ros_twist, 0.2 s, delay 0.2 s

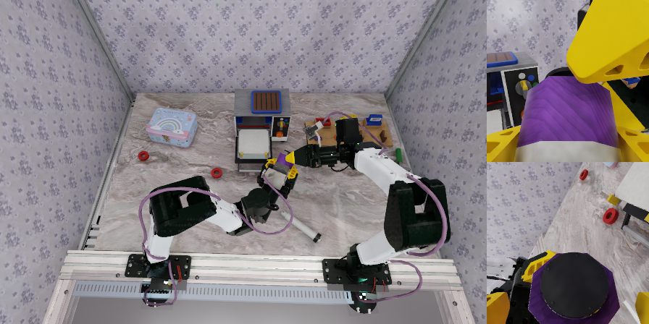R 294 -106 184, 5 96 -28, 49 -26 -83, 83. L 278 -83 169, 89 -44 7, -44 -90 0, 52. Camera -167 13 906, 53 4 -85, 3 -100 -2

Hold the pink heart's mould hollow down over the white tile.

right_twist: {linear: {x: -0.001, y: 0.029, z: -0.006}, angular: {x: 0.00, y: 0.03, z: 0.08}}
right_gripper: {position: 0.083}
left_twist: {linear: {x: 0.000, y: 0.000, z: 0.000}, angular: {x: 0.00, y: 0.00, z: 0.00}}
left_gripper: {position: 0.040}
